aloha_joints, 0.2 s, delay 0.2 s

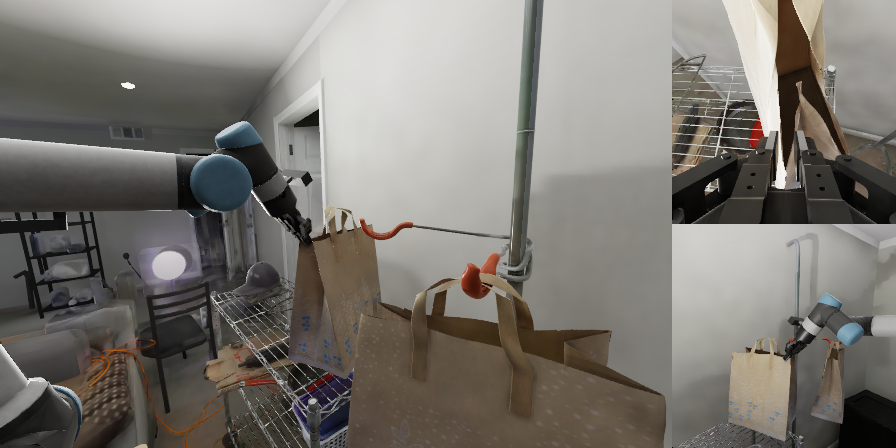R joints -183 -104 108 -129 -78 -5, 518 157 415, 57 18 -81, 14 -98 -11, 12. Camera 198 -420 554, 58 80 -16, 80 -59 -3
[-3.194, -1.815, 1.884, -2.248, -1.365, -0.095, 0.15]

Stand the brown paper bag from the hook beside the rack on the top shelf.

[-2.931, -1.614, 1.780, -2.352, -1.647, 0.317, 0.00]
